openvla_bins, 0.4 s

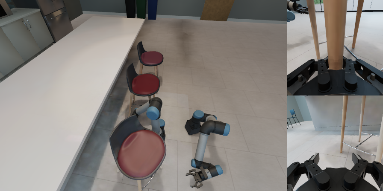R 399 756 1226, -93 36 3, -21 -60 77, 85. L -59 553 1545, 47 83 -31, -87 38 -31, 15. Camera 1746, 0 -70 -71

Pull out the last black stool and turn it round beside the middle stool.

128 128 128 128 128 128 254 112 123 130 127 130 134 46
